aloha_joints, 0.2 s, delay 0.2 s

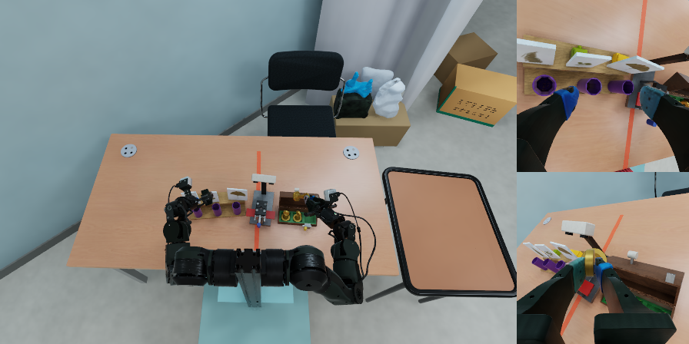R joints -12 39 10 93 68 33 -29, 319 -210 246, 77 57 -28, 42 -79 -44, 8. L joints -8 -24 -10 96 -48 7 72, 340 207 196, 58 -31 -75, 10 -89 45, 64. Camera -179 -37 1311, 50 2 -87, 1 -100 -1
[-0.132, -0.420, -0.182, 1.680, -0.846, 0.122, 1.254, 0.70, -0.211, 0.684, 0.175, 1.615, 1.195, 0.584, -0.504, 0.09]

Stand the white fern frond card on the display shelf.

[-0.179, -0.408, -0.168, 1.690, -1.076, 0.283, 1.347, 0.69, -0.227, 0.551, 0.117, 1.620, 1.187, 0.673, -0.341, 0.00]
